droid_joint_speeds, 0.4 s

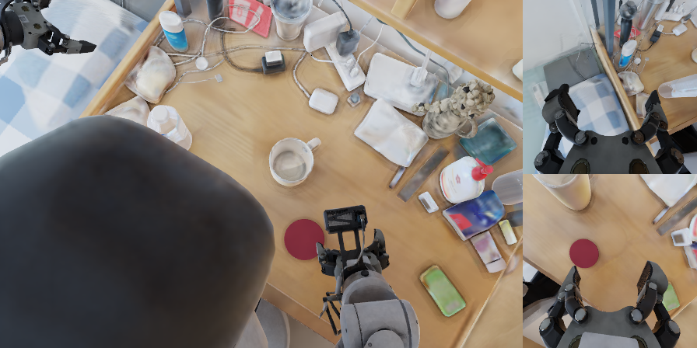R joints -112 -74 92 -137 -71 -29 73, 282 -188 95, 44 32 -84, 65 -76 5, 106. L joints 103 -69 -135 -112 34 -49 -66, 349 446 195, 74 -31 -60, -37 -93 2, 121. Camera 163 -72 1056, 14 9 -99, 54 -84 0

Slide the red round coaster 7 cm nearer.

[0.19, 0.08, -0.48, 0.20, -0.15, 0.09, 0.18, 0.12, 0.00, 0.00, 0.00, 0.00, 0.00, 0.00, 0.00, 0.00]
